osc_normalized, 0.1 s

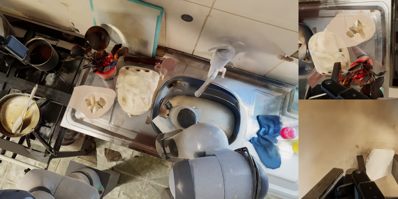R 430 -47 132, 20 11 -97, 48 85 20, 35. L 332 434 694, -10 -23 -97, 0 97 -23, 88. Camera 186 -1 1368, 22 7 -97, 30 -95 0

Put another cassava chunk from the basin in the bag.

[-0.012, -0.006, 0.054, 0.000, 0.000, 0.000, 1.00, 0.000, 0.000, 0.000, 0.000, 0.000, 0.000, -1.00]
